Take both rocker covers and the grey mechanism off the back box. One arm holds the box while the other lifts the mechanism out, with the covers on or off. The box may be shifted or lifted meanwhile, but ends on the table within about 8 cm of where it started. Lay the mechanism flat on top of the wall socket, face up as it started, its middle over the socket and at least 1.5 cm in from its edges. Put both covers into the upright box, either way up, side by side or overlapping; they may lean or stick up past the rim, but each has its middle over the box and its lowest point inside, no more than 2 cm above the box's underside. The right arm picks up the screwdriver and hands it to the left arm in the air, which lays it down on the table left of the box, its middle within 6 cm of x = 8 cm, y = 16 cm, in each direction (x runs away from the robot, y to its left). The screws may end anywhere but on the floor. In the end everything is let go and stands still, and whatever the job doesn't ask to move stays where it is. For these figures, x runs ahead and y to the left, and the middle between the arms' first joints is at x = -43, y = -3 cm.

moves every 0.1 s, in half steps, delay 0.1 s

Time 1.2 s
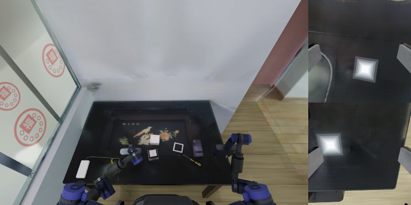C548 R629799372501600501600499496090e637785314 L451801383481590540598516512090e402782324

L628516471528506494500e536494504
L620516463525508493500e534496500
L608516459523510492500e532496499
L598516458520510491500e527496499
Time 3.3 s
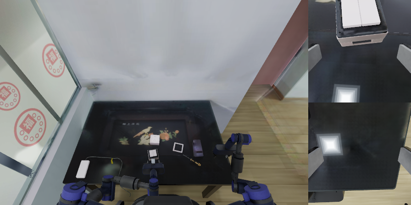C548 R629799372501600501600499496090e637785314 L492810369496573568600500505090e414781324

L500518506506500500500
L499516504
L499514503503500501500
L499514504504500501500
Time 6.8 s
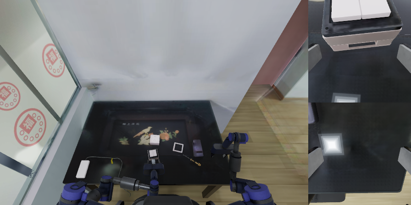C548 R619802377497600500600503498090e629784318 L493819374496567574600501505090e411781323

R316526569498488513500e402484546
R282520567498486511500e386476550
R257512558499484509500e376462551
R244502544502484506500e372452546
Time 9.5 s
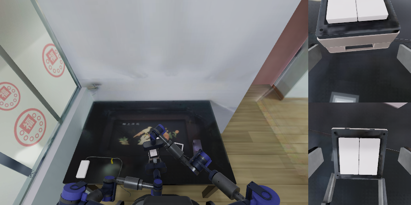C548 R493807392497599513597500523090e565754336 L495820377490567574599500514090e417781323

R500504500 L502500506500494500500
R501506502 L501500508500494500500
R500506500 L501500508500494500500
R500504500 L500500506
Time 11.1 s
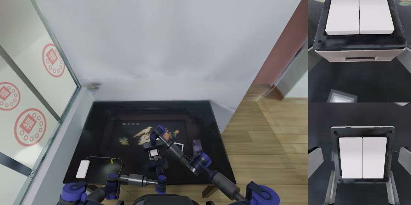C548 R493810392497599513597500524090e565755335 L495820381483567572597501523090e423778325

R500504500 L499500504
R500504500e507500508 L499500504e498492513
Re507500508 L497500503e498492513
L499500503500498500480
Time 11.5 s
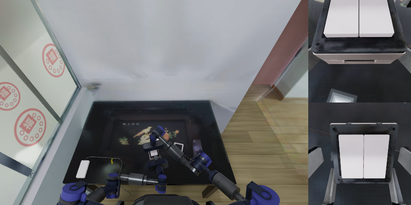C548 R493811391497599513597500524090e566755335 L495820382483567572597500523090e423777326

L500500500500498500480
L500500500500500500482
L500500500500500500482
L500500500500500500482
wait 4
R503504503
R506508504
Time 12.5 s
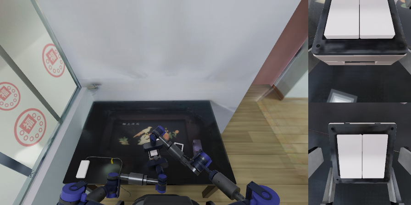C548 R493811392497599513597500524090e566755336 L495820383482567572597500524088e423777327

R505510502
R503510501
R500510500
R500508500
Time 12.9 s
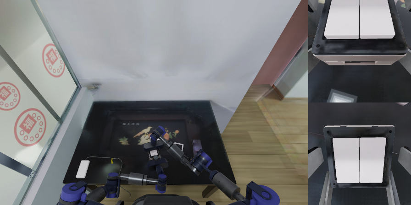C548 R493813393497599514597500524090e567756336 L495820383482567572597500524088e423777327

hold
hold
R500500500500500500478
R500502500500500500478
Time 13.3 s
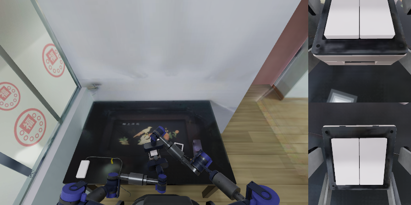C548 R493813392497599514597500524083e567756335 L495820383482567572597501523088e423777327

R500502500500500500485
R500500500500500500485
R500500500500500500485
R500494500
R500488500
R500486500
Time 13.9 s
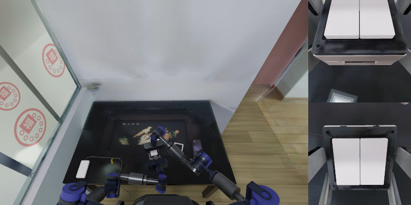C548 R494813392497599513597500523083e567756336 L495820382483567572597500523088e423777327

R502486499
R501476502
R499466503
R498466505
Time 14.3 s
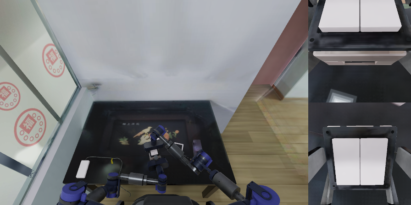C548 R494809393497599513597500523083e566754337 L496819382483567572597500523088e423777327

R496468508
R498480505
R499494503
hold
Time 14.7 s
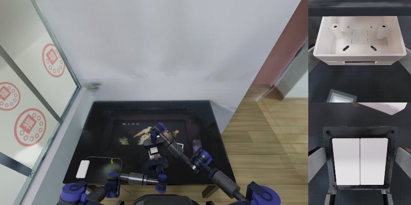C548 R494804394497599514597500523083e566752338 L495819382483567572597500523088e423777327

hold
R503500508501504502490 L500500500500500500514
R506500517501508502490
R508500516500510500490 L499488498
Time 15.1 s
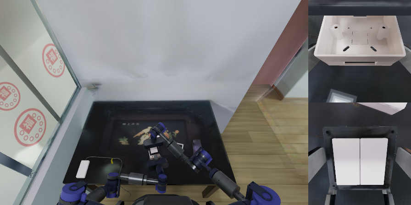C548 R494804395497599513598501521083e566752338 L495819382483567572597500523091e423777327

R507502512499508498490 L499476498
R505500513500506500490 L501474497
R503500508 L502484499
R502500506500504500490 L502484499
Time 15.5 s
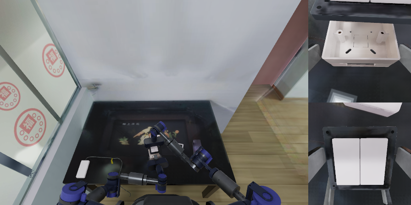C548 R495805397497599513599500517083e565750339 L495816382482567572597500524090e423776328

R503500509500506500490 L501476497
R504500511500506500490 L501472497
R503500509500506500490 L501476497e504488518
R505500513500508500490 L501478504506506500500e489488523
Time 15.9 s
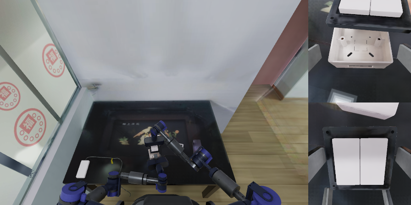C548 R496805399498599513599501512083e565749340 L496810381483567572597500523090e423775329

R507500519500510500490 L500474513511512500500
R504500511500506500490 L499484509506508500500
R504500511500506500490 L499494515511514500500
R506500517500510500490 L500496523519524499500
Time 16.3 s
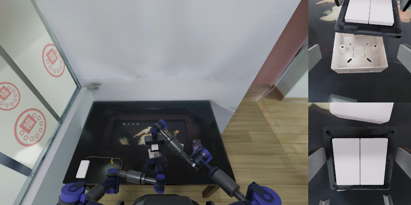C548 R497805402499599513600500506083e565748341 L496807383489562578599499515090e420773333

R502500512500506500490 L497500514511514500500
R504500511500506500490 L498500513511512500500
R505500513500508500490 L502496518515520501500
R504500511500506500490 L497498516511516502500
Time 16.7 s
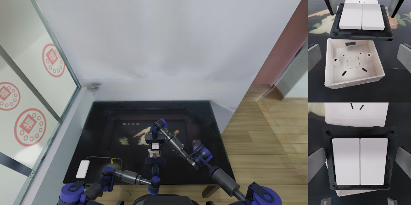C548 R498805405500599513600500500083e565746342 L496807387500553585600498501090e411773336

R504500511500506500490 L497498514511514500500
R504500511500508500490e492496496 L499498515513516500500
R504500511502506499490e492496496 L497498516513514500500
R503500508 L498498511509510501500
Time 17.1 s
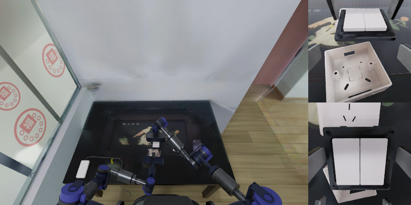C548 R499805408501599514600500495083e564745342 L496806390510545589599498490090e403771338

R503502508500504500490 L499498509507508502500
R503502508500506500490 L500498511508510499500
R503500508 L500498511508510499500
R503502508500504500490 L498498511509510501500
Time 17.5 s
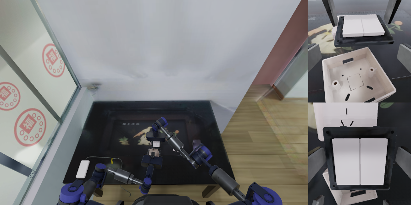C548 R500805409501599514600500493083e564744343 L496806392516540590598500483090e398770340

R502502506 L498498507506508500500
L500500506
L500500506
L500500506
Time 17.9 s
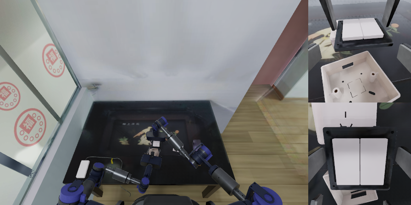C548 R500806410501599513600500491083e564743343 L496805394520538591598500479090e395769341

L500500506
R500500500 L502500506
R500500500 L502500506
L501500504
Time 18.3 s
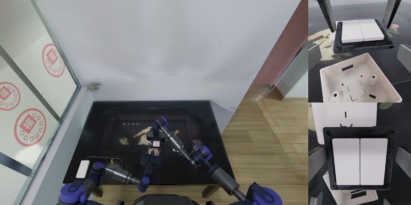C548 R500806410501599513600500491083e564743343 L496805395520537591598500479090e395768341

R500502500 L499500504
L501500504
L503500503
Re493504492 L503500503
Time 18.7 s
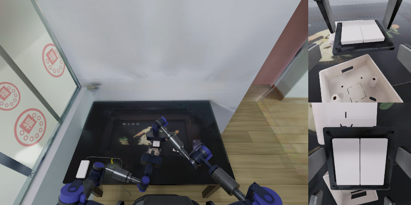C548 R500806410501599514600500491083e563743343 L496806396520537591598500479090e396768341

Re493502492 L501500504
L502500506
R500502500 L504500505
hold
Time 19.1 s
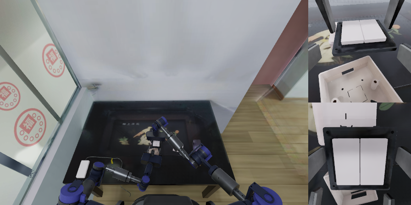C548 R500805410501599514600500491083e563743342 L496806397519537591598500479090e396768342

hold
hold
hold
L503500501
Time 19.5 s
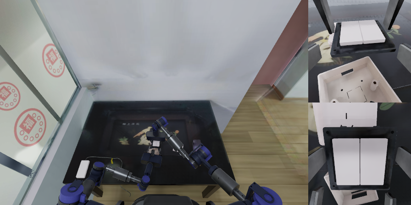C548 R500806410501599514600500491083e563743342 L496806397519537591598500479090e396768342

L506502500
L507502502500498500500
L508502504500496500500
L505500502
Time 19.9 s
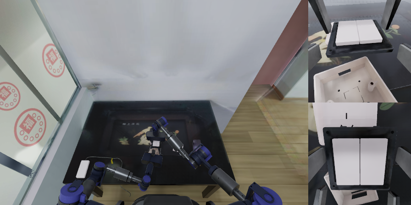C548 R500806410501599514600500491083e563743342 L498806397519537591598500480090e398768342

L503500503500496500500
L501500504500494500500
L503500503500494500500
L501500504
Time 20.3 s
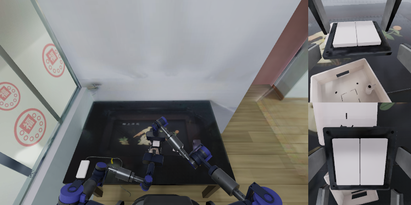C548 R500806410501599514600500491083e563743342 L499806398515537592599500483090e401769341

L501500504500496500500
L502500506500494500500
L501500504
L501500504500496500500
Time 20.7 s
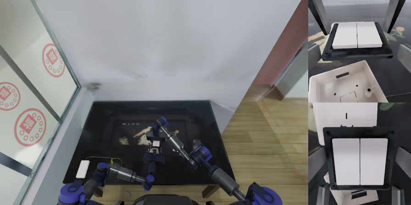C548 R500806410501599514600500491083e563743342 L499806399513537592599500486090e403769341

L501500504
L501500504500498500500
L499502504500496500500
L499500504
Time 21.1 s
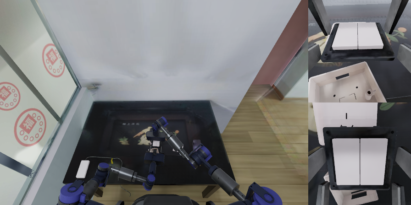C548 R500806410501599514600500491083e563743342 L499806400510537592599500489090e405769341

L501500504
L501500504
L501500502500498500478
L501500502500498500478
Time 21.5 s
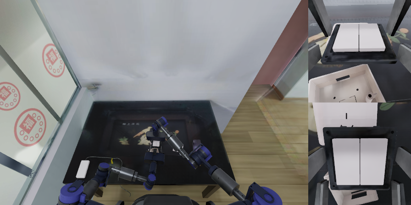C548 R500806410501599514600500492083e563743342 L498806401509537592600500491084e406769341

L500500500500500500484
L500500500500500500484
L501500502500500500484
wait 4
R500500500500502500514
